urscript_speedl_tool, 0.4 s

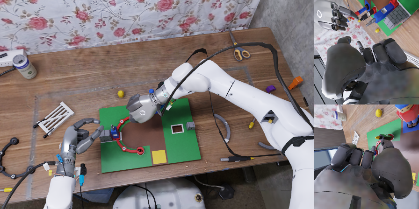R -80 890 427, -37 71 60, 85 1 52, 25, tips -67 -147 224, -63 -181 227, -24 -140 128, -9 -151 127, 10 -155 115. L -203 817 334, 84 23 49, -54 45 71, 23, tips -65 156 207, -65 188 207, -31 151 116, -11 156 108, 6 158 101. Camera 1037, 0 89 45, 100 0 0

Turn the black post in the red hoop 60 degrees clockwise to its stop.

speedl(in_tool([-0.001, 0.001, 0.071, 0.00, 0.00, 0.01]), a=5) # right
rq_move(179) # right
set_thumb([0.000, 0.000, 0.000]) # right
set_index([0.000, 0.000, 0.000]) # right
set_middle([0.000, 0.000, 0.000]) # right
set_ring([0.000, 0.000, 0.000]) # right
set_little([0.000, 0.000, 0.000]) # right
speedl(in_tool([0.000, 0.000, 0.000, 0.00, 0.00, 0.00]), a=5) # left
rq_move(192) # left
set_thumb([0.000, 0.000, 0.000]) # left
set_index([0.000, 0.000, 0.000]) # left
set_middle([0.000, 0.000, 0.000]) # left
set_ring([0.000, 0.000, 0.000]) # left
set_little([0.000, 0.000, 0.000]) # left
